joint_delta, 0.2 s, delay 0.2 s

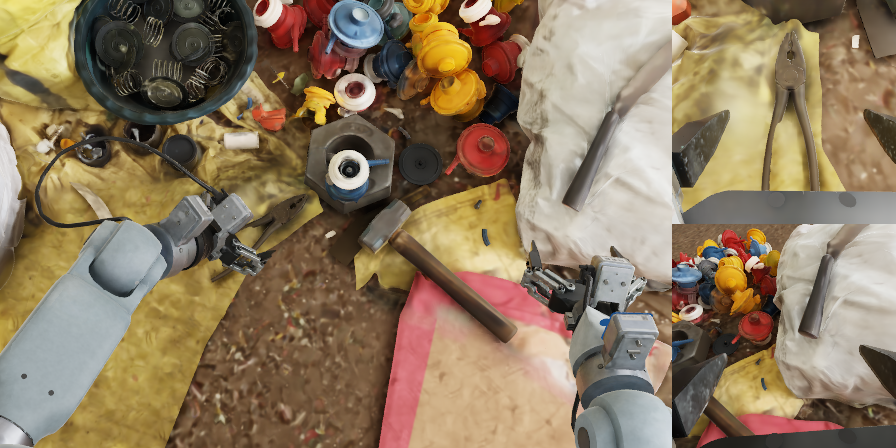R joints -91 66 21 116 22 -26 8, 419 -197 254, 80 15 -57, 17 -99 -3, 101. L joints 74 -59 -17 -80 -3 20 29, 394 240 53, 46 -36 -81, -62 -79 0, 101. Camera 115 43 1222, 26 6 -96, 23 -97 0

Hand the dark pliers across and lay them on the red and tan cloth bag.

L485492507523506491498448
